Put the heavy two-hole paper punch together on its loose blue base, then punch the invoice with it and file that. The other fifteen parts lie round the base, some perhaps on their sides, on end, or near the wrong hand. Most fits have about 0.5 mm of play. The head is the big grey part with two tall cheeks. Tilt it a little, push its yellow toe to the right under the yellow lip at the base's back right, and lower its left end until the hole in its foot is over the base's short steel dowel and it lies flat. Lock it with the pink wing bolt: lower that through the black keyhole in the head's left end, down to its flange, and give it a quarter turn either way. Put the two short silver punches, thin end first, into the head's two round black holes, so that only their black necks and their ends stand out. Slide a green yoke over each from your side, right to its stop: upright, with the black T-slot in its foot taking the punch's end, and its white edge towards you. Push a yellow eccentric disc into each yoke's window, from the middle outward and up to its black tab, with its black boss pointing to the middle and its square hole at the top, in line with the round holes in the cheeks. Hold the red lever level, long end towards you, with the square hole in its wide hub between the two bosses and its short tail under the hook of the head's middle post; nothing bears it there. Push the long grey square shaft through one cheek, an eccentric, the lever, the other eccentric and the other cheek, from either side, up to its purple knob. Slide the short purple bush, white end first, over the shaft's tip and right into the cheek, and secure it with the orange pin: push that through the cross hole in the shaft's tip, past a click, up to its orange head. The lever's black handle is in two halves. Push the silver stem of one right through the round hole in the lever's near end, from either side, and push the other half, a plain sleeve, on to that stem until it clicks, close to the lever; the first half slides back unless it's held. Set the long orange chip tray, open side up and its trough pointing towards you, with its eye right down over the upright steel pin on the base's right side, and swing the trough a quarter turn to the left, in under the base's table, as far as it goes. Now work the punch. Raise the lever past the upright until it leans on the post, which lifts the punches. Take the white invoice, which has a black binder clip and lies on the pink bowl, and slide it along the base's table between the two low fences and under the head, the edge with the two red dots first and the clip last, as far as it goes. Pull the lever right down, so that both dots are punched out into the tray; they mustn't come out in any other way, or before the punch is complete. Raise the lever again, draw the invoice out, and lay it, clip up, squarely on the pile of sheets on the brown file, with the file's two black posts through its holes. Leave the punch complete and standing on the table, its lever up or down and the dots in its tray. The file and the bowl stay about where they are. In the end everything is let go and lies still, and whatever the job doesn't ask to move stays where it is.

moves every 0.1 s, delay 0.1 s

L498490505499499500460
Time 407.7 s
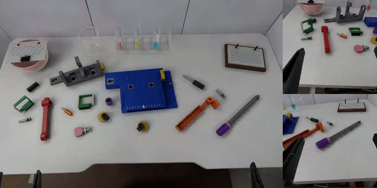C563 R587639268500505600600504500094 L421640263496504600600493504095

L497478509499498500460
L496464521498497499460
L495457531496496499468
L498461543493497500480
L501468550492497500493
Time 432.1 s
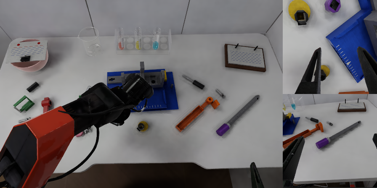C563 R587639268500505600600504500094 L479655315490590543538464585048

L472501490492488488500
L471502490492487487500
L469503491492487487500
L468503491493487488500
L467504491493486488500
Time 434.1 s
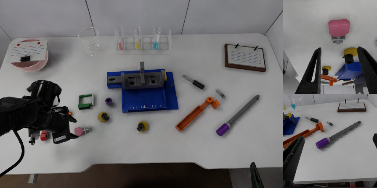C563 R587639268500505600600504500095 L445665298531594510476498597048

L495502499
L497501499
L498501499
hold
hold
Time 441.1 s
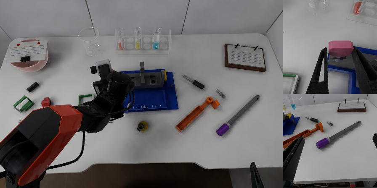C563 R587639268500505600600504500095 L471651347480536591597494524032

L501505505502503503490
L499503504501502502490
L498503502
L497503502
L497502502
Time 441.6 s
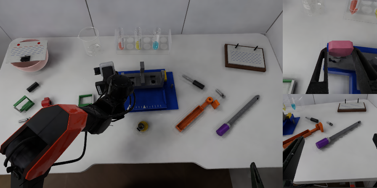C563 R587639268500505600600504500095 L472655348482535592598497520032

L497500501
L497498501
L497496502
L497496502
L497495502
L498496501
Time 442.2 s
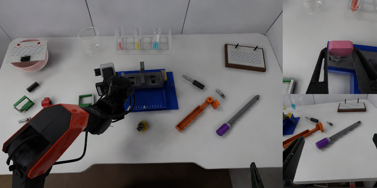C563 R587639268500505600600504500095 L472656348482535592598497521032

L498497501
L499497501
L499498500
hold
hold
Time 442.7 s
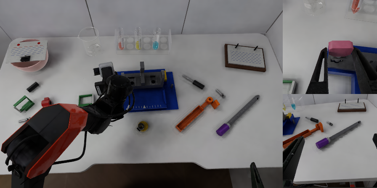C563 R587639268500505600600504500095 L471655349482534592598497521032

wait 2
L500501500
L500502499501499501490
L499505499
L500508499
L500510499
L501510499
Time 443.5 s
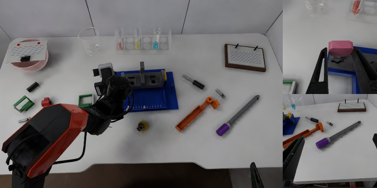C563 R587639268500505600600504500095 L471656349481533592598496521032

L501510499
L500511499
L500512500
L500513500
L500511500
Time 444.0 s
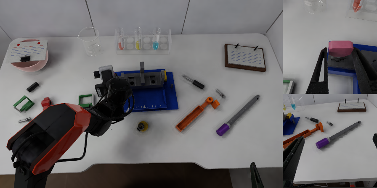C563 R587639268500505600600504500095 L471659349481533593598496521032

L500509500
L500506500
L500505500
L500503500
L500503500
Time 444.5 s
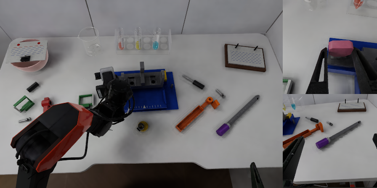C563 R587639268500505600600504500095 L471661349481533592598497521031

L500502500
L500502500
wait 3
L500500500500503500490
L500498500500507500490
L499499500500512500490
L499498500500515500490
L499499500500517500490
